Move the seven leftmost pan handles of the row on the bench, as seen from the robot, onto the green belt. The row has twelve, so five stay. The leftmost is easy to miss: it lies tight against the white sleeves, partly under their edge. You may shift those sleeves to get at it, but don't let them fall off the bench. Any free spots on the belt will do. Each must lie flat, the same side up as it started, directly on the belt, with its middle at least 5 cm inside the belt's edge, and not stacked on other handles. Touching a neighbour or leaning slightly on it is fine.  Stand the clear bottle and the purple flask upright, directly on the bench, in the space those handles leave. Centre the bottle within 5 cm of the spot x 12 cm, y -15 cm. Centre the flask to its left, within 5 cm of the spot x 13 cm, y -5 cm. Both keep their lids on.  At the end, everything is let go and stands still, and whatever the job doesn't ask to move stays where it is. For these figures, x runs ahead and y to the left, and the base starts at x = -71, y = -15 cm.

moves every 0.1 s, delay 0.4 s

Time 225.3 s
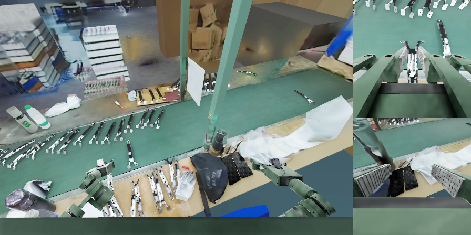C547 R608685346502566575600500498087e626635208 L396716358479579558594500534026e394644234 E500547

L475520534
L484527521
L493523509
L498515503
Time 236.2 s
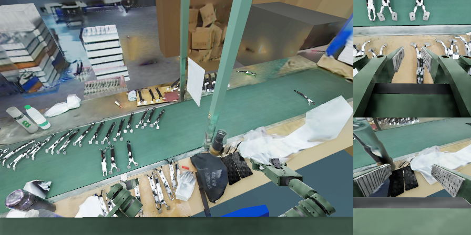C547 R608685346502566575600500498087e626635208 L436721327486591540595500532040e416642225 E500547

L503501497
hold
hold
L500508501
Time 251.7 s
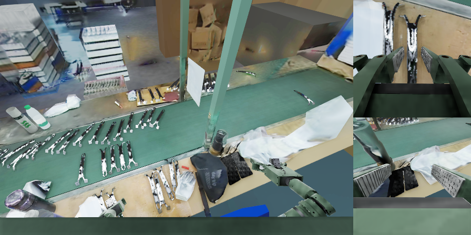C547 R608685346502566575600500498087e626635208 L418732305473589536580500560041e420636204 E500547

L500500500500499500460
L500500500500500500471
L500500500500500500475
L500500500500500500475
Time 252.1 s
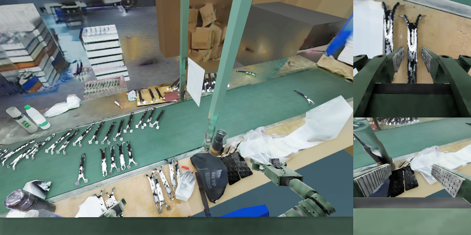C547 R608685346502566575600500498087e626635208 L418733305473589536580500560029e420636204 E500547

L500500500500500500475
L500493500
L500486500
L498475502
L496465504
L482472521500502499490
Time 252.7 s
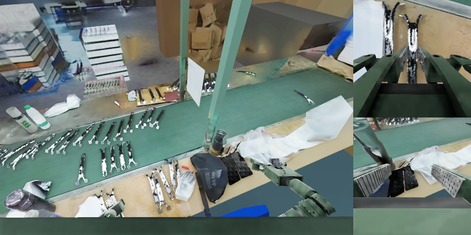C547 R608685346502566575600500498087e626635208 L418731305473589535580500560026e421635204 E500547

L467482537500503499490
L460489545501506500490
L460496545501508501490
L459497546501507501490
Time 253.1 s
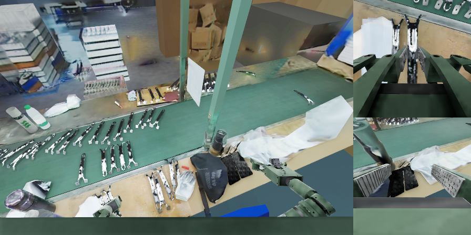C547 R608685346502566575600500498087e626635208 L414720308474590535581500559026e420636206 E500547

L459498547501507500490
L459498546500506500490
L457498546500506501490
L458498547501507500490
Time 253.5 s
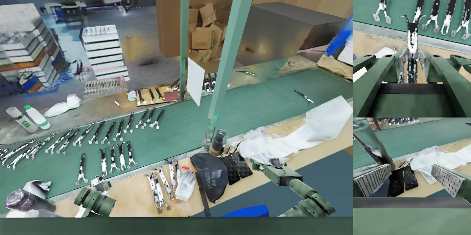C547 R608685346502566575600500498087e626635208 L397718327478590538586500551026e409642219 E500547

L458499546501509500490
L459505544500507501490
L458511543500505501490
L471520532
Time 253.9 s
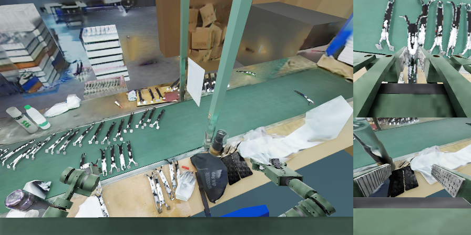C547 R608685346502566575600500498087e626635208 L380718347482590540591499541026e394643237 E500547

L481527519
L492524507
L497516502
L500508500
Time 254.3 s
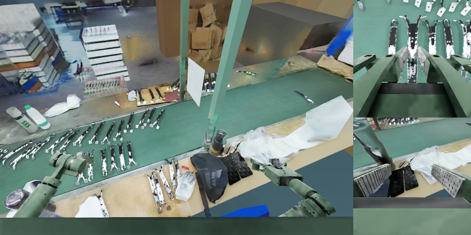C547 R608685346502566575600500498087e626635208 L364724364485590542594500534026e382641251 E500547

hold
hold
hold
L500500500500500500514
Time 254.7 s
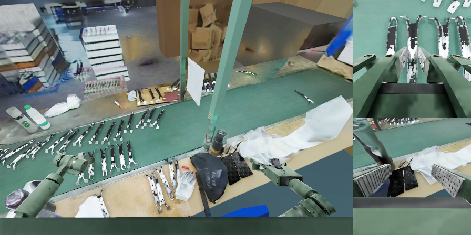C547 R608685346502566575600500498087e626635208 L362731366485590542594500534026e381639255 E500547

L500500500500500500514
L500500500500500500513
L500500500500500500506
hold
hold
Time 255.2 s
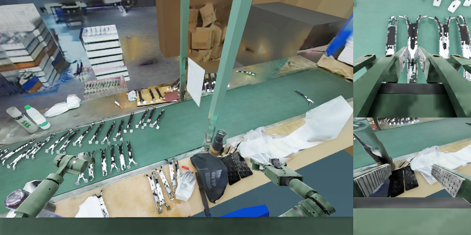C547 R608685346502566575600500498087e626635208 L362731366485590542594500534032e381639255 E500547

hold
L500486500
L501471499
L514471482499498500500
L526477465499496499500
L534490455497493498500
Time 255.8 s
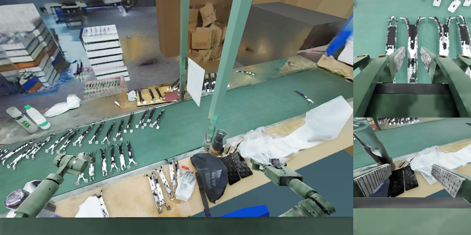C547 R608685346502566575600500498087e626635208 L362730366485590542594500534037e381640254 E500547

L538500451495490497500
L539503451496491497500
L539503450496492498500
L536504452496492498500
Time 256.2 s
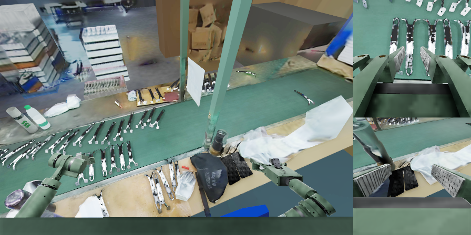C547 R608685346501566575600500498087e626635208 L371718353483591538592500540037e387642244 E500547

L535503456497493498500
L526503466497495498500
L519503475498496498500
L510501488
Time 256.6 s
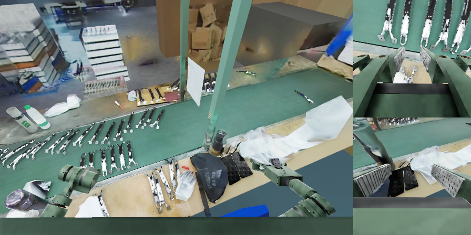C547 R608685346502566575600500498087e626635208 L387719332482593530585500552037e400644231 E500547

L503501496
hold
hold
L497509504
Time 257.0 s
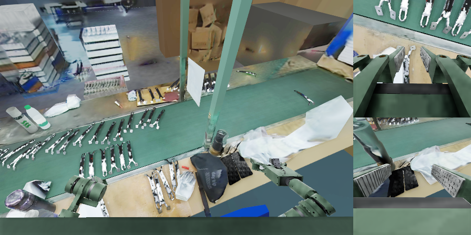C547 R608685346502566575600500498087e626635208 L396720321482595527582500557037e408643224 E500547

L494519508500501500500
L494523508
L494525507
L496521504
L499516501
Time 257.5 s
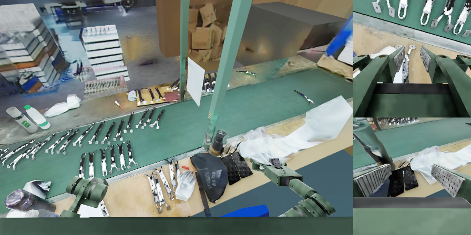C547 R608685346502566575600500498087e626635208 L395723322482595527582499557037e408643224 E500547

L505509502499502500500
L510502504499503500500
L516500508500505500500
L520500510500507500500
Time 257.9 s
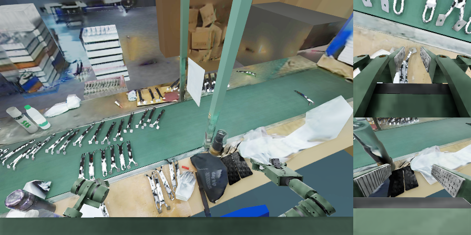C547 R608685346502566575600500498087e626635208 L394733325482595527582499557037e405644227 E500547

L521500511500507500500
L521500511500506500500
L516500508500505500500
L512499506500504500500
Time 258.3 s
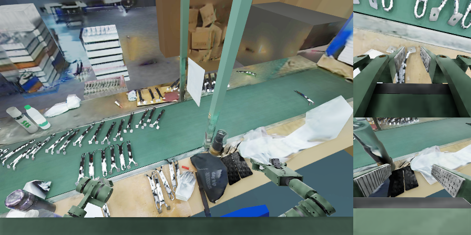C547 R608685346502566575600500498087e626635208 L400734328484595527586500550037e406644229 E500547

L506495503
L501490501
L499481499
L498474498
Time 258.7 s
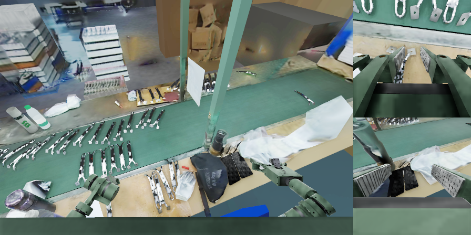C547 R608685346502566575600500498087e626635208 L407734331486595528590500544037e407644232 E500547

L499479486505503502500
L500486473509505503500
L500495462509507504500
L500499460509508505500
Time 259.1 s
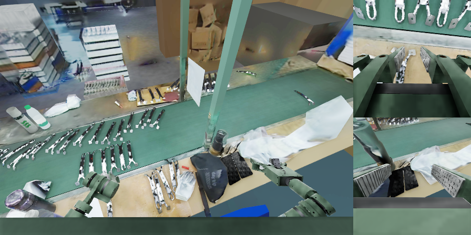C547 R608685346502566575600500498087e626635208 L407726331486595528590500543037e407643227 E500547

L501502465507506504500
L501502472505504502500
L500501485503502501500
L500501495
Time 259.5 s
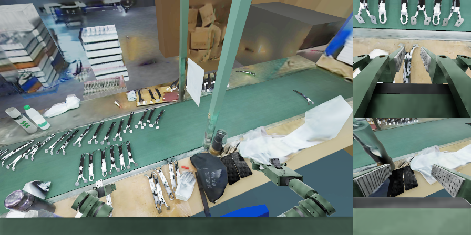C547 R608685346502566575600500498087e626635208 L407721320485589542593499536037e404641211 E500547

hold
hold
hold
L501508498499499500500
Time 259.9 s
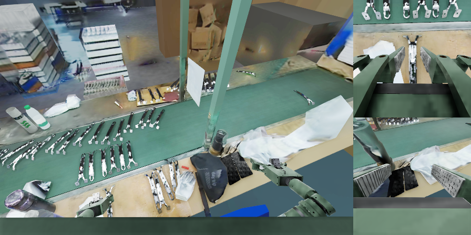C547 R608685346502566575600500498087e626635208 L407722311484586549595500531037e401635197 E500547

L502515496498499500500
L501518496498499499500
L501520497
L500515499
L499511500
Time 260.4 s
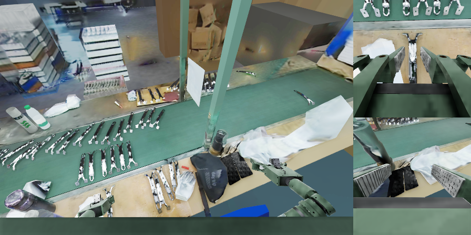C547 R608685346502566575600500498087e626635208 L407725310484586548595500532037e402635197 E500547

L500506500
hold
hold
hold
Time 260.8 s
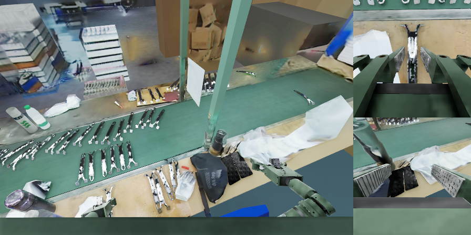C547 R608685346502566575600500498087e626635208 L408732310484587547595500532037e402636198 E500547

L499500500499499500462
L499500500499499500462
L500500501500500500474
L500500501500501500475
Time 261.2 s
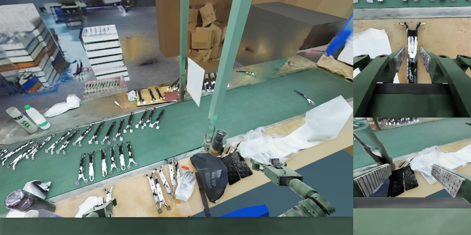C547 R608685346502566575600500498087e626635208 L408732310484587547595500532037e402636199 E500547

L500500500500500500475
L506493502
L512486504
L506474504
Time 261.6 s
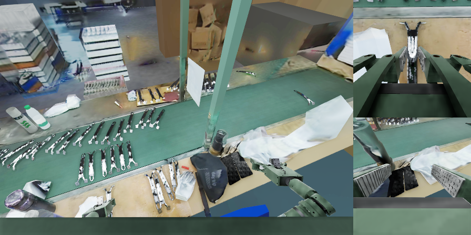C547 R608685346502566575600500498087e626635208 L408732310484587546594500533026e402636199 E500547

L498465504
L478472514
L459483525
L451489531
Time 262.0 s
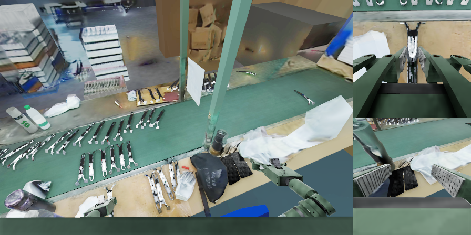C547 R608685346502566575600500498087e626635208 L410726311484587546594500533026e403637200 E500547

L450495532
L449497533
L449498532
L449498532
